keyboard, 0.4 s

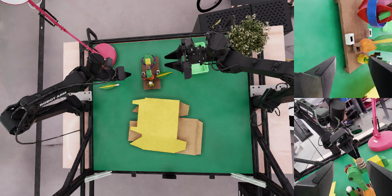R 6 635 177, -99 13 -8, 0 53 85, 40. L -197 758 147, 72 68 13, 69 -72 -8, 39. Camera 854, -12 99 4, 99 12 0

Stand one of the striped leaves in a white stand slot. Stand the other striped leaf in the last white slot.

R> d8 f47 s5 i10 q1 l1 L> a11 f3 s2 k7 q7 j2 z2
